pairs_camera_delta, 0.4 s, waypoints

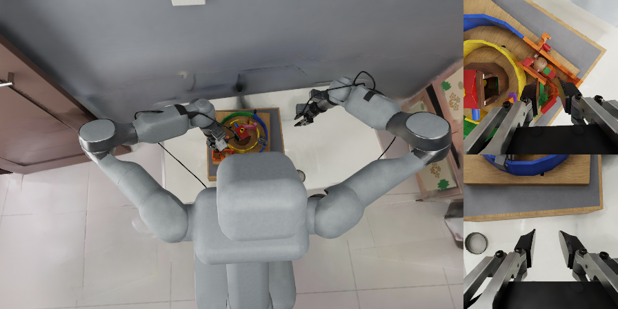R 308 -155 1223, -33 28 90, 3 -95 30, 35. L -50 -26 1197, 18 40 90, -77 63 -13, 25. Camera 1316, 0 -31 -95

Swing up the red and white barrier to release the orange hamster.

R: position x=+0 y=+0 z=+0 rotation rx=+0.0 ry=+0.0 rz=+0.1 grip=+1 | L: position x=+27 y=-5 z=-10 rotation rx=+5.1 ry=+4.6 rz=+24.9 grip=+1
